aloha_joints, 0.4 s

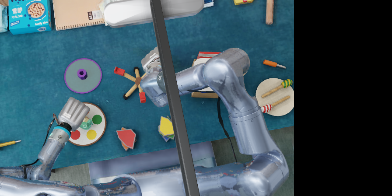R joints 113 -75 11 -96 69 57 -97, 375 -66 156, -37 -23 -90, 88 24 -42, 31, tips -10 101 119, -23 124 146, -30 85 92, -45 83 82, -60 78 70. L joints -23 -71 -2 -110 75 52 58, 294 249 55, -1 1 -100, 81 -59 -1, 38, tips -2 91 119, 16 122 145, 19 66 66, 34 65 59, 50 71 53. Camera -5 43 1221, 28 -4 -96, -15 -99 0
[-0.405, -1.238, -0.039, -1.920, 1.315, 0.901, 1.004, 0.39, -0.002, 0.091, 0.119, 0.016, 0.122, 0.145, 0.019, 0.066, 0.066, 0.034, 0.065, 0.059, 0.050, 0.071, 0.053, 1.976, -1.308, 0.190, -1.670, 1.196, 1.001, -1.687, 0.32, -0.010, 0.101, 0.119, -0.023, 0.124, 0.146, -0.030, 0.085, 0.092, -0.045, 0.083, 0.082, -0.060, 0.078, 0.070]

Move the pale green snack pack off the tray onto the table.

[-0.459, -1.136, -0.052, -1.609, 1.533, 0.842, 0.497, 0.32, -0.002, 0.091, 0.119, 0.016, 0.122, 0.145, 0.019, 0.066, 0.066, 0.034, 0.065, 0.059, 0.050, 0.071, 0.053, 1.976, -1.308, 0.190, -1.670, 1.196, 1.001, -1.687, 0.39, -0.010, 0.102, 0.119, -0.023, 0.124, 0.146, -0.030, 0.085, 0.092, -0.045, 0.083, 0.082, -0.060, 0.078, 0.070]
